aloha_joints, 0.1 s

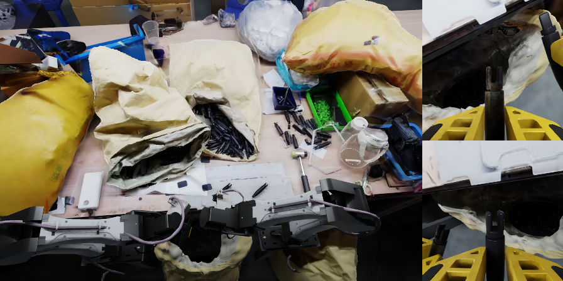R joints 83 76 34 -22 11 91, 65 -32 48, 24 41 -88, -12 -89 -44, 14. L joints -83 64 22 -16 -7 -55, 51 57 42, 19 -51 -84, -48 -79 38, 15. Camera -130 -25 922, 52 -4 -85, -8 -100 0
[-1.457, 1.121, 0.390, -0.276, -0.119, -0.964, 0.16, 1.447, 1.325, 0.585, -0.377, 0.200, 1.580, 0.15]

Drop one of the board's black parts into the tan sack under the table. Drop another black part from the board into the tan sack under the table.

[-1.509, 1.081, 0.335, -0.276, -0.191, -1.117, 0.00, 1.563, 1.421, 0.583, -0.284, 0.252, 1.650, 0.00]
